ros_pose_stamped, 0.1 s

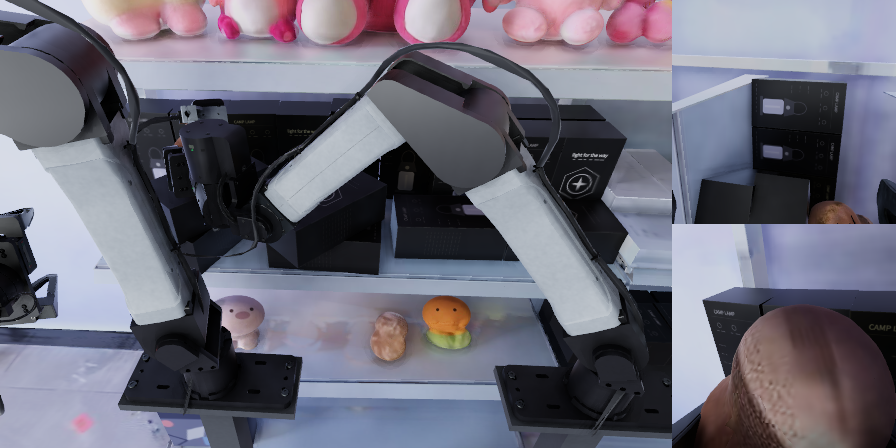R 294 309 183, 89 46 -4, 45 -89 -8, 65. L 114 486 123, 96 17 -21, 20 5 98, 98. Camera -315 60 499, 80 4 -59, 6 -100 0
right_pose: {position: {x: 0.2944, y: 0.3088, z: 0.1826}, orientation: {x: -0.707, y: -0.141, z: -0.667, w: 0.191}}
right_gripper: {position: 0.0648}
left_pose: {position: {x: 0.1142, y: 0.4865, z: 0.1231}, orientation: {x: 0.497, y: 0.598, z: 0.479, w: 0.407}}
left_gripper: {position: 0.0978}

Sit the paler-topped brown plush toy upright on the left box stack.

right_pose: {position: {x: 0.2947, y: 0.3091, z: 0.1792}, orientation: {x: -0.709, y: -0.145, z: -0.665, w: 0.186}}
right_gripper: {position: 0.0456}
left_pose: {position: {x: 0.1142, y: 0.4864, z: 0.1230}, orientation: {x: 0.496, y: 0.599, z: 0.479, w: 0.408}}
left_gripper: {position: 0.0981}
